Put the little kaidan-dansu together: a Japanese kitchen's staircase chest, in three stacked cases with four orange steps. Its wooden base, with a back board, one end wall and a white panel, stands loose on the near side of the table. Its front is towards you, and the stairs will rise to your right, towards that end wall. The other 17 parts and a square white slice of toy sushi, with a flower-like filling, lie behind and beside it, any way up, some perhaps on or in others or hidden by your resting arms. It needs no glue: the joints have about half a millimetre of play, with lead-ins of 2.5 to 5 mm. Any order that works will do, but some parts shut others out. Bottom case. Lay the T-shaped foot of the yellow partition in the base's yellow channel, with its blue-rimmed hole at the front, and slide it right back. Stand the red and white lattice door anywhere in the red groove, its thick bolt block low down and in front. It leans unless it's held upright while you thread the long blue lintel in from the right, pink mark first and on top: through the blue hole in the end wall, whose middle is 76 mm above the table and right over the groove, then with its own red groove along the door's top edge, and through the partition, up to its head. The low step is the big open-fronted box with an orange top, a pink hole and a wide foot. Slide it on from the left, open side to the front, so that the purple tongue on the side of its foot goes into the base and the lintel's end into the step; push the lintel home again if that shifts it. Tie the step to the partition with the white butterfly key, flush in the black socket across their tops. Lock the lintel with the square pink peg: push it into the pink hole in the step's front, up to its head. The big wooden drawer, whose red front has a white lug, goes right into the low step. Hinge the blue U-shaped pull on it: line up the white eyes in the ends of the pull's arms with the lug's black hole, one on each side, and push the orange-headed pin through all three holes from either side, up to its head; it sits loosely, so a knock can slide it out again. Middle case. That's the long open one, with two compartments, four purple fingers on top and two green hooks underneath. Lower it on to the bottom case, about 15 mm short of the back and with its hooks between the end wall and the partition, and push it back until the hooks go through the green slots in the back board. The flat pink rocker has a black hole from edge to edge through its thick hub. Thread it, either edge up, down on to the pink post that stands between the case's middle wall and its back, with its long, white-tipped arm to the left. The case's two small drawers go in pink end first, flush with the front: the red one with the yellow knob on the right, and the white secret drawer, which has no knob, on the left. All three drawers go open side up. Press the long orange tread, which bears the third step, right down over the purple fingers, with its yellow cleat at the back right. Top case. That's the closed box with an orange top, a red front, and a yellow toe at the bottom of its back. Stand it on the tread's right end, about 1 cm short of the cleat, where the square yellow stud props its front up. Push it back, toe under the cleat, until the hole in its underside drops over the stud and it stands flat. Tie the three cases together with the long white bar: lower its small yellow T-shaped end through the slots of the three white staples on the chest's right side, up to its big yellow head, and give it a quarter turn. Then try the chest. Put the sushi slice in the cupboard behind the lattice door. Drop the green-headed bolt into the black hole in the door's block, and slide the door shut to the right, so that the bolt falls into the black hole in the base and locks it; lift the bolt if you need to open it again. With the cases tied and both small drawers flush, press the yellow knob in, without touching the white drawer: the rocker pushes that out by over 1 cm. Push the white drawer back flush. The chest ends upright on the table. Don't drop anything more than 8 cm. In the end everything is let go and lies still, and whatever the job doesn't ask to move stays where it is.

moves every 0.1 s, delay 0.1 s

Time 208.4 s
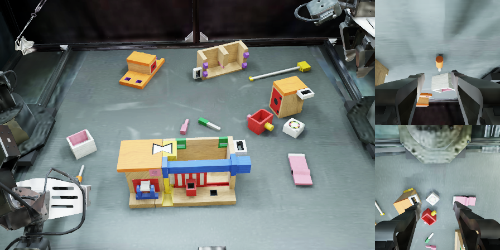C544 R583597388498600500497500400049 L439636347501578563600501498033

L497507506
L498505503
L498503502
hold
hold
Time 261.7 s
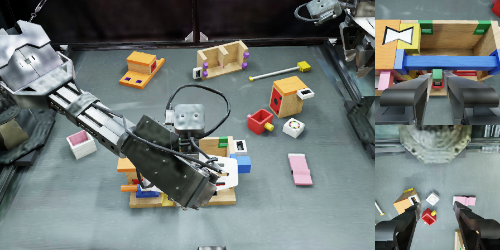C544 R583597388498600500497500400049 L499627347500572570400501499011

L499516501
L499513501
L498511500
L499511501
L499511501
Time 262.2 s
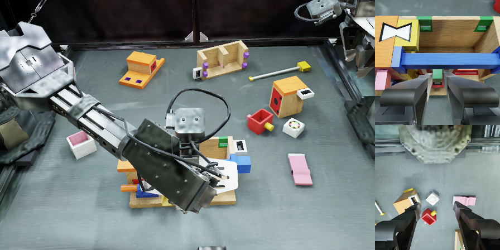C544 R583597388498600500497500400049 L499629347500572570400501499011

L499507501
L499504500
hold
hold
hold
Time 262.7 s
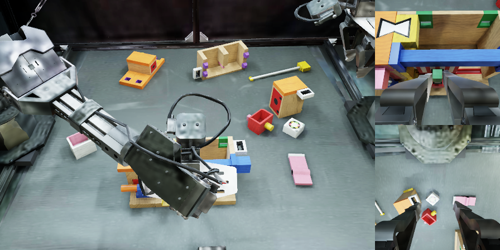C544 R583597388498600500497500400049 L499631347499571570400499499011

L500500500
L500500500
hold
hold
L500500500500500500516
L500500500500500500516
L500500501500500500512
hold
L501498500
hold
hold
hold
L501498500
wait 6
L500498499
hold
hold
hold
hold
hold
R499501502500501499500 L501498499
R498503504500503498500 L502497498499500499500
R489507514502507501500 L502490491
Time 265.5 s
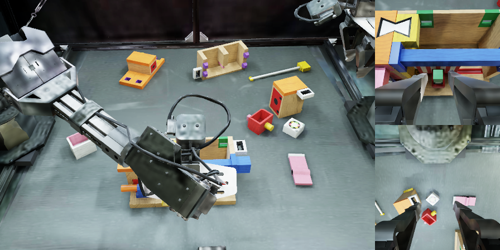C544 R583598388499600500497500400049 L499632347498571571400499499025

R480510525504512505500 L502484484
R481509524504512505500 L501486484
R481511525504513505487 L493488487499506503500
R478512527504514505487 L488488492498509505500
R478512527504513506492 L488485494497509504500
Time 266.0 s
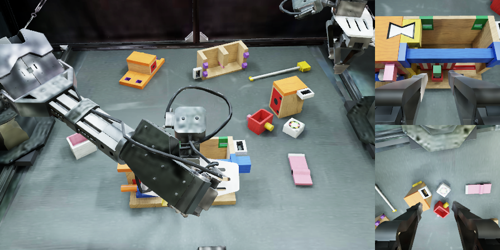C544 R575600396492600506483504402041 L499625344500572569400499501025

R477512528504514506500 L483486501495511504500
R475512530505515507500 L479490508495514506500
R478511528504513506500 L479494509496513506500
R477511528504513506500 L478495510496513506500
R476511530505515507500 L476495511495514506500
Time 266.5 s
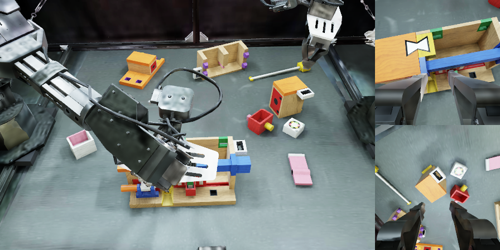C544 R564605408485598514463507407037 L491619347506576564402493517025

R477510530505515507500 L477494511495513506500
R475509531505514507500 L477495512495514506500
R474508533505515508500 L476497513495514506500
R474506531505514508500 L477497513495513506500
R474506532506514508500 L477498514495513506500
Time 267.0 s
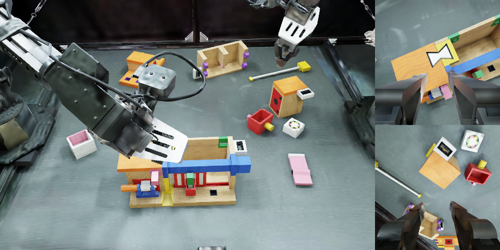C544 R554611419481595523444509418037 L481614353512582556408488538025

R473506534506515508500 L477498515495514507500
R474505532506514508500 L479499514496513506500
R474505533506514509500 L479499515496512506500
R473505534507514509500 L477500517495513507500
R474504532506513508500 L479500516495512507500
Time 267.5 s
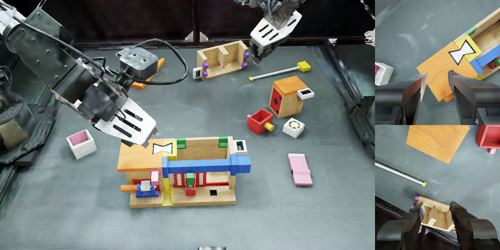C544 R544617431478591535427508433037 L471610358517587546419485557025

R475504533506514508500 L479501517496512507500
R474505535506515509500 L477501517496512507500
R476504533506513508500 L479501515496511507500
R477506533507513508500 L479501515495512507500
R477508534507514509500 L477501516495513508500
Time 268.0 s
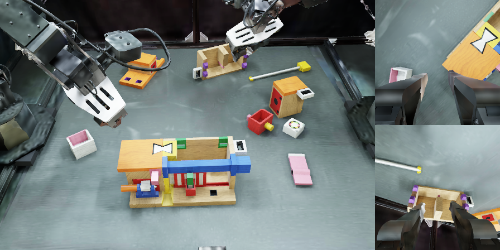C544 R533623443478586545413504450037 L461607366518592536433485573025

R480507530506512508500 L480501515496512507500
R485509526505507505500 L477501517496513507500
R489510524504504504500 L472500519495516509500
R494504517503502503500 L480502513496511507500
R496496511502502503500 L480502515495510507500
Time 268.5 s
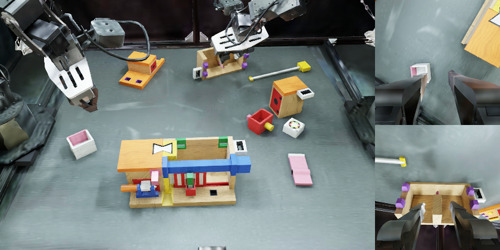C544 R527631452479583552407501462037 L450603373517596524453487587025

R498491508502501502500 L475501516495514509500
R498490506502501502500 L481502513496510508500
R499490506501501502500 L480501514496511508500
R499491505 L475501516495515509500
R499491505 L482502513496510508500
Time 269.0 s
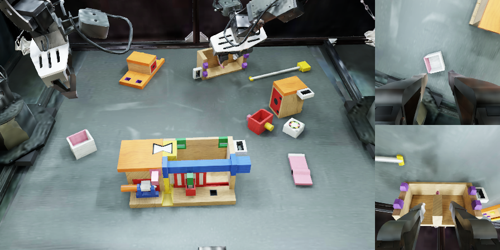C544 R526631454479582553407501463037 L440600380514598514472490596025

R499492503 L484502512496508508500
R499494502 L483502511496510508500
R499497500 L482501512496511508500
L489503507498506507500
L492504504498505507500
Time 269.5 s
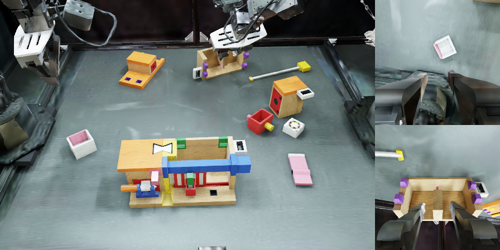C544 R526629455478582554407499464037 L432597386509599506488495599025

L492504504498506507500
L492504505497505507500
L494504505498504506500
L496505503498504506500
L497504503498504506500
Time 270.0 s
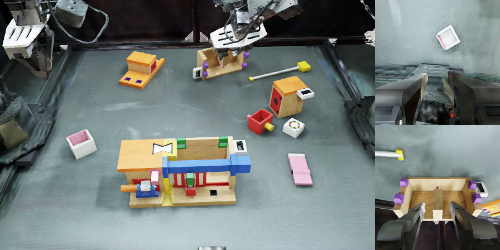C544 R526629455478582554407499464037 L427596389506600503497497600025

L496504503498503506500
L497504503498503505500
L499505501498502505500
L501506499499501505500
L503506498499501505500
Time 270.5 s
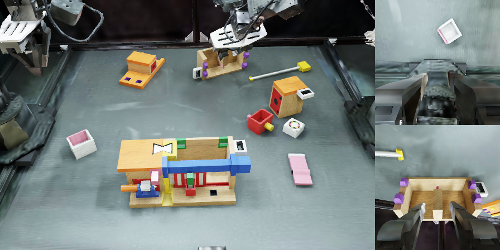C544 R526629455478582554407499464037 L425595391504600501501499600025

L503506498499501504500
L504506498499500504500
L504506498499500504500
L504505498499500503500
L503503499
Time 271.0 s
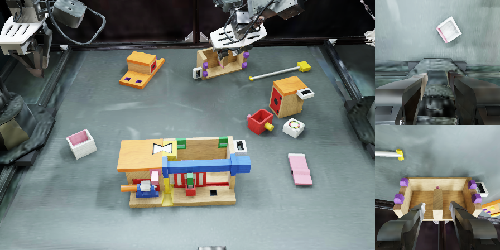C544 R526629455478582554407499464037 L425596391501600500502500600025

L502502499
L501501500
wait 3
R500503502
R499505504
R499506504
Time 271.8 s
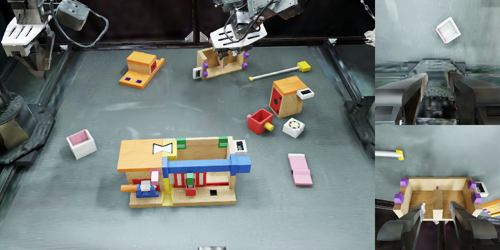C544 R526629455478581554407499463037 L425597390501600500502500600025

R499507505
R498508505
R497507505
R497507505
R497507505
